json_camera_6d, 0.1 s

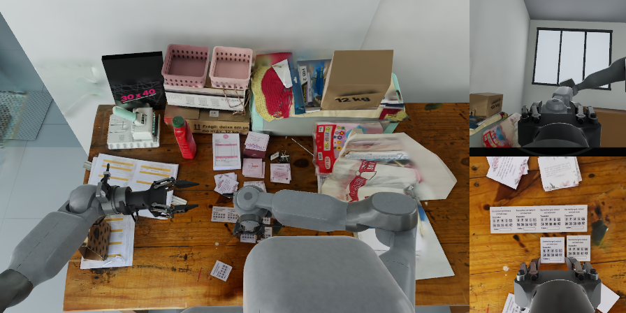R 45 274 1317, -1 49 87, 100 7 -2, 55. L -102 98 1003, 99 -11 -12, 3 83 -56, 61. Camera 1297, 1 -49 -87
{"right": {"position": [0.045, 0.274, 1.317], "rotation": [0.067, -0.870, 0.489, 0.998, 0.065, -0.020], "gripper": 0.055}, "left": {"position": [-0.102, 0.098, 1.003], "rotation": [-0.161, -0.550, -0.820, 0.026, 0.828, -0.561], "gripper": 0.061}}

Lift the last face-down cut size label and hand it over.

{"right": {"position": [0.045, 0.272, 1.313], "rotation": [0.066, -0.870, 0.488, 0.998, 0.065, -0.019], "gripper": 0.054}, "left": {"position": [-0.101, 0.098, 1.003], "rotation": [-0.161, -0.550, -0.820, 0.028, 0.828, -0.561], "gripper": 0.062}}
